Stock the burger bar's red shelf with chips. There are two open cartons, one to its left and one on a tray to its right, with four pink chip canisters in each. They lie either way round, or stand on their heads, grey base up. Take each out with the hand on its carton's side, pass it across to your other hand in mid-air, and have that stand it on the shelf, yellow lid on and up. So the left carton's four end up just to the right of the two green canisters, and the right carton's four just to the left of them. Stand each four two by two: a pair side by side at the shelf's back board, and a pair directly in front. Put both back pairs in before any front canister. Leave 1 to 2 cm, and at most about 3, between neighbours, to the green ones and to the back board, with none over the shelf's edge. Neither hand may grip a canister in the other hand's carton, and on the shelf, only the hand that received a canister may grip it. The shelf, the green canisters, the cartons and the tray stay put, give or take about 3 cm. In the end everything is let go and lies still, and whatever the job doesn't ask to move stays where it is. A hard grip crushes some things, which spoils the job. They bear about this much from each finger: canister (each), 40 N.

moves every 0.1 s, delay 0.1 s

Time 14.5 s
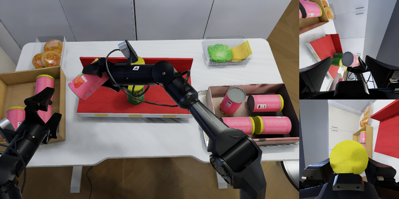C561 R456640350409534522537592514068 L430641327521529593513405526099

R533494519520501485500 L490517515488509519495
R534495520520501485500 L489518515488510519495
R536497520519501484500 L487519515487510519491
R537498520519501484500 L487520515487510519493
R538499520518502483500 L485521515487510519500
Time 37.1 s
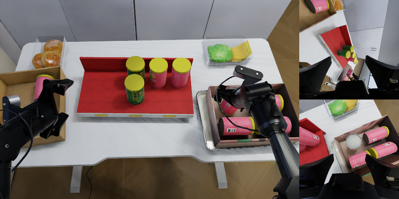C561 R569672346512589543594504466094 L442634325525558577525419553099

R510513501498503498500
R509512502498503498500
R509511502499503498500
R508509500499502498500
R507506499
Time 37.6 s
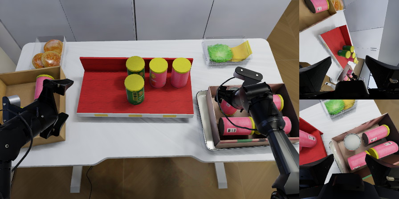C561 R570675347513589543593503464094 L442634325525558577525419553099

R506505499
R506505498
R506504498
R506504498
R505503499
R503503499
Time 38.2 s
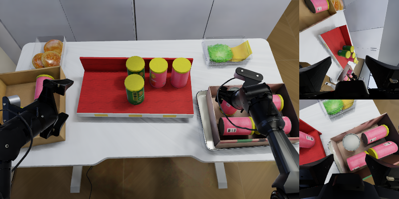C561 R571676347514590542593502464094 L442634325525558577525419553099

R502502499
hold
hold
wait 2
R502505504 L506501503499504499500
R505511509 L512502505499507498500
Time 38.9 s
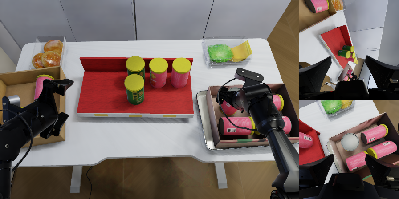C561 R572677347515590541593501463094 L442634325525558577525419553099

R508518515 L518502507498509497500
R509522519 L521502508498510496500
R509524522 L522502509498511496500
R508524524 L523501509498511496500
R507520523 L524500508499511496500
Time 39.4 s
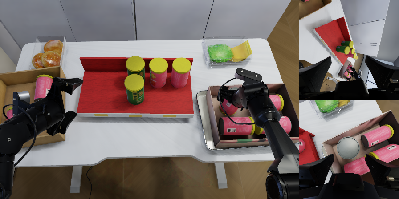C561 R576687353516590540593501462094 L449635327537558573528418550099

R506516522 L525500508499511495500
R504510519502499500495 L525500508499511495500
R503506516502499500495 L525499508499511495500
R501501511502499500490 L525498508500511495495
R500496507502499500490 L525497507500511495495
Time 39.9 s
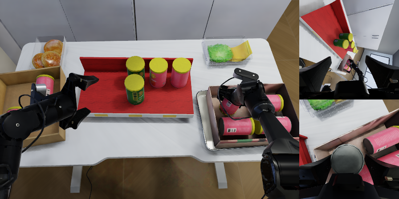C561 R578694359516591539593500463085 L459637331551557565530418549097

R498493504502499500490 L525498507500511494493
R498492503502499500490 L525497507500511494495
R498493503502500500490 L525497506500511494500
R498493503502500500490 L526497506500511494500
R499485502502500500490 L526497505500511494500
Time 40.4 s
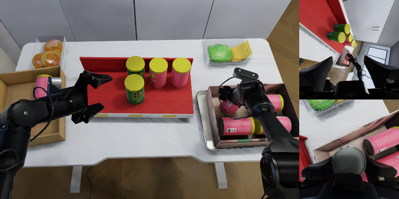C561 R578694359516591539593500463068 L469637333564553556530416546090

R499476502502499500490 L526497505500511494500
R499463502502499500495 L526497505500511493500
R499453502502500500495 L526497505500511493500
R498448499502500502495 L526497504500510493500
R497448496502500503505 L526496504500510493500
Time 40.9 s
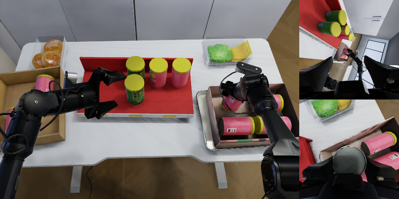C561 R578681360516590540593500463068 L479638335575548546528414543090

R490456489501501511500 L526496504501510493500
R484463483502502518500 L525496504501510493500
R479470480503503523500 L525496504501509492500
R475473481504502524500 L525495504501509492500
R474475483505502524500 L526495504501509492500
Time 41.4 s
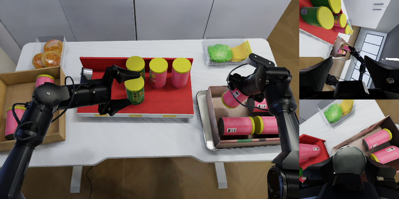C561 R574670355498591542589521458068 L487638336583541538525412540090

R473477484505502525500 L525495504501508492500
R471476487507502525500 L525495504501508492500
R469474489508501525500 L525495504501508492500
R466472490509501524500 L525495505501507492500
R466471492511502524500 L525496505501507492500
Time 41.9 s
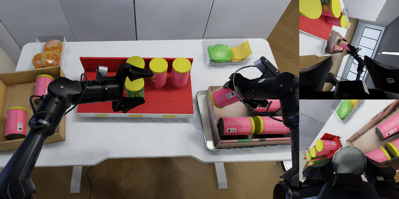C561 R563662349468581549572554457068 L498638338590532529520410538090

R466470493512503523500 L525496505501506492500
R468468496513504523500 L524496505501506492500
R470467497513506523500 L524496505501505492500
R472466497512507523500 L524497506501504492500
R476467496512508523500 L524497507501503493500
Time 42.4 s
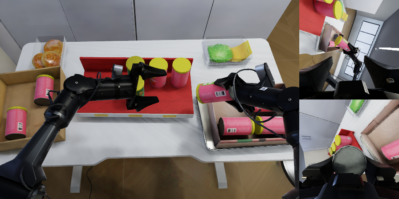C561 R552653346451561562547579460068 L508639339595524521515409538090

R478468495511508523500 L523498507502503494500
R481470494510509523500 L523498508502502495500
R483472494509509522500 L522499508502501496500
R488478496508506515500 L516498506
R491481495507506514500 L514498506
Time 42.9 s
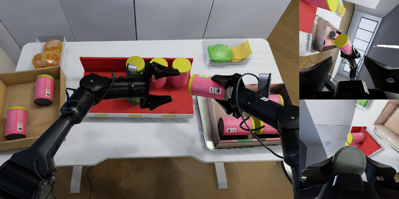C561 R547647345446542573520590463068 L516640340596521519512408537090

R493483495506506513500 L513497506
R494484494505506513500 L513497506
R495485496504505510500 L510498505
R496486495504504509500 L510498505
R496487495503505509500 L510498505
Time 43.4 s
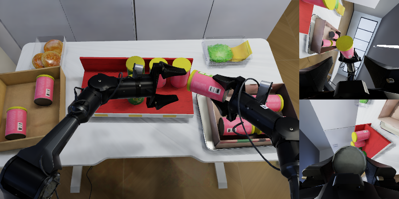C561 R546645343447533578504593464068 L520641341596520519512408536090

R497488494503505510500 L510498505
R497488494503505511500 L510498505
R497489495503504509500 L508497505
R496489496503502506500 L505497505
R497489497503500503500 L503496504
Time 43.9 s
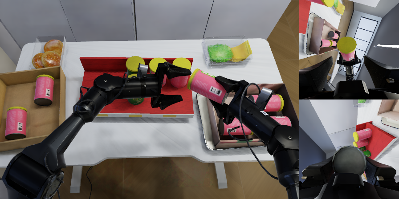C561 R546644342450527582491593464068 L523641341596520519513407536090

R496490497503500502500 L502496504
R496490498503499502500 L502496503
R497490498503499501500 L502497503
R497492498503499501500 L502497502
R498494499 L501498502
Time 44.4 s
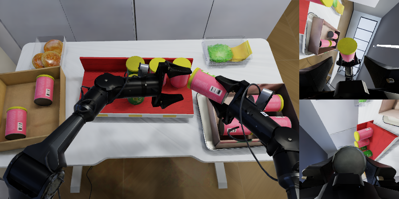C561 R546643341450525583490593466068 L523641342596519519511407536090

R499495499
R499498500
hold
hold
L508502503
L517503505
